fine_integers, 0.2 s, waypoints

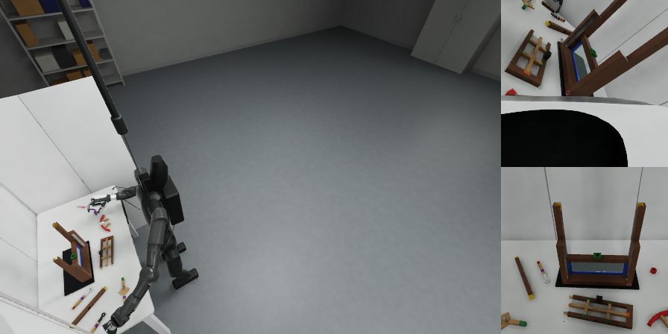R 405 -262 165, 54 80 -26, 66 -21 72, 43, tips -61 121 175, -55 186 167, -41 122 106, -58 127 97, -85 124 93. L 496 498 30, -8 -53 -84, 96 19 -21, 88, tips -4 96 189, -5 207 179, 5 124 115, 24 130 113, 45 130 116. Camera -29 1224 1692, -37 -59 -72, -84 53 0
40455,-26204,16491,-14917,-19136,-18561,4281,-6097,12057,17473,-5506,18643,16682,-4067,12193,10568,-5849,12722,9724,-8518,12383,9265,49576,49750,2985,16991,21980,-7069,8846,-371,9649,18945,-531,20744,17935,466,12368,11458,2354,12964,11272,4456,13030,11646

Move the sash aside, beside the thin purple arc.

40453,-26209,16530,-14885,-19147,-18569,5020,-6088,12105,17465,-5500,18601,16681,-4067,12193,10568,-5849,12722,9723,-8517,12383,9263,49086,49350,2185,17034,21990,-7116,9497,-372,9693,18947,-531,20703,17946,466,12368,11456,2354,12964,11272,4456,13030,11646
